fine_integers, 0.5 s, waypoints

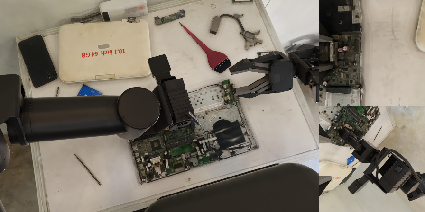R 341 -192 151, 11 97 -23, 72 8 69, 51. L 317 -23 32, 6 0 -100, 4 -100 0, 37. Camera 167 47 755, 26 -7 -96, -25 -97 0
34138,-19184,15111,-9443,-19711,-16364,5142,31708,-2258,3242,-31385,-644,-908,3699

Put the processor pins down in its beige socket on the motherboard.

34119,-19174,15121,-9439,-19709,-16361,5226,31612,-2118,3893,-31365,-482,-855,5199
